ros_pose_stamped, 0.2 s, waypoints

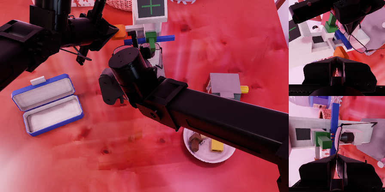R 426 25 169, 91 11 -41, -39 -13 -91, 2. L 455 77 214, 58 -61 -54, -36 40 -84, 0. Camera 0 0 711, 48 1 -88, 2 -100 0
right_pose: {position: {x: 0.4262, y: 0.0255, z: 0.1690}, orientation: {x: -0.650, y: 0.530, z: -0.376, w: 0.394}}
right_gripper: {position: 0.0022}
left_pose: {position: {x: 0.4550, y: 0.0773, z: 0.2142}, orientation: {x: -0.320, y: 0.816, z: -0.445, w: 0.181}}
left_gripper: {position: 0.0000}

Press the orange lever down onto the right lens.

right_pose: {position: {x: 0.4263, y: 0.0245, z: 0.1668}, orientation: {x: -0.652, y: 0.530, z: -0.376, w: 0.392}}
right_gripper: {position: 0.0000}
left_pose: {position: {x: 0.4522, y: 0.0783, z: 0.1986}, orientation: {x: -0.325, y: 0.821, z: -0.437, w: 0.172}}
